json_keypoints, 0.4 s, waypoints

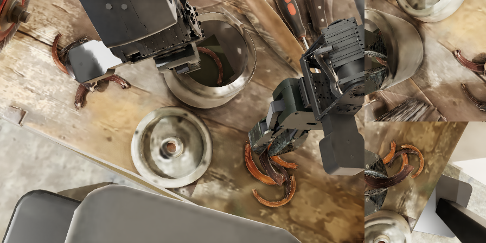R 300 -171 83, -36 1 -93, -29 95 12, 17. L 418 0 87, 32 -26 -91, 80 59 11, 15. Camera 121 56 840, 23 -11 -97, 29 -94 17
{"right": {"points": [343.0, -172.0, 194.9, 305.8, -188.8, 80.5, 294.9, -153.2, 84.9]}, "left": {"points": [380.4, 31.1, 196.5, 432.5, 10.5, 89.0, 404.4, -10.4, 85.1]}}

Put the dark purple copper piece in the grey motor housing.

{"right": {"points": [362.5, -175.5, 217.6, 320.0, -166.6, 105.3, 318.6, -147.1, 109.2]}, "left": {"points": [370.5, 37.1, 231.9, 427.8, 28.9, 124.7, 399.2, -1.8, 120.1]}}
